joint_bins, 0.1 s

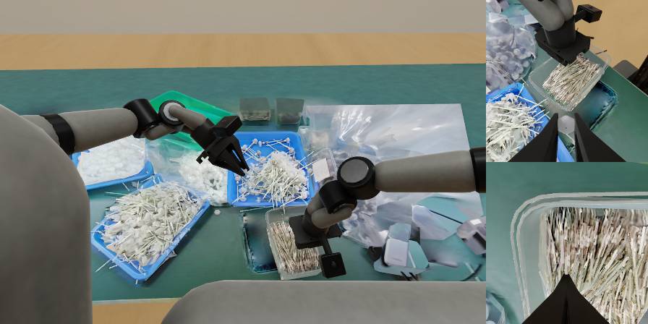R joints -59 44 -91 -105 -58 -30 -54, 337 -104 47, 1 -5 -100, -18 98 -5, 0. L joints -54 48 -64 -85 30 -30 -78, 430 63 220, -42 -71 -57, -80 58 -14, 13. Torso joints 640. Base. Camera 64 61 621, 70 0 -72, 0 -100 0

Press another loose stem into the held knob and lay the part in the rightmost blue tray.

127 128 128 126 129 128 127 0 128 128 128 128 128 128 128 22 128 128 128 128
